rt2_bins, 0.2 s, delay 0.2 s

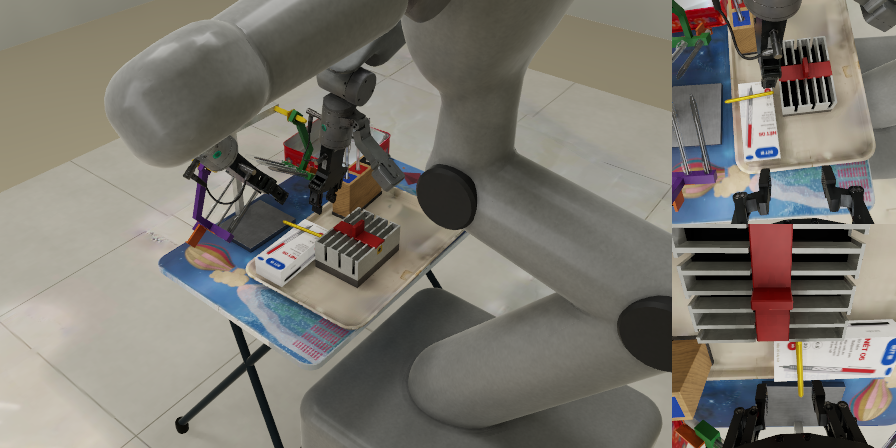R 279 37 117, 16 3 -99, -12 99 1, 38. L 244 206 243, 0 -61 -79, -100 -1 0, 43. Camera -432 811 860, 53 -60 -61, -75 -66 0

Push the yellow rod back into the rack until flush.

0 143 133 111 129 120 129 176 128 128 128 128 128 128 95
